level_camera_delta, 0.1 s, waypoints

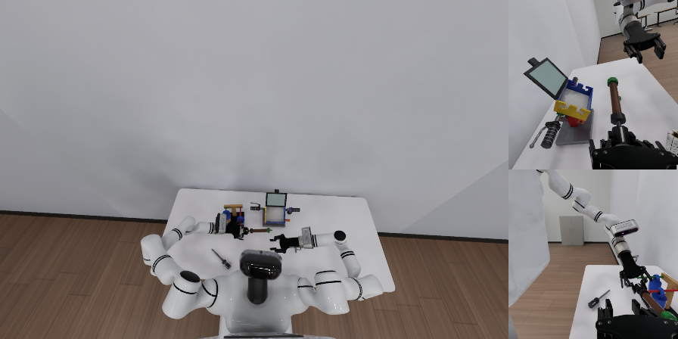R 95 1031 342, -95 32 2, 3 1 100, 37. L -53 1104 442, 85 51 13, 0 25 -97, 26. Camera 1281, 0 78 63, 100 0 0

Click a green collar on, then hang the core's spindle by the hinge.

R501500500500500500502 L520496524509499505474
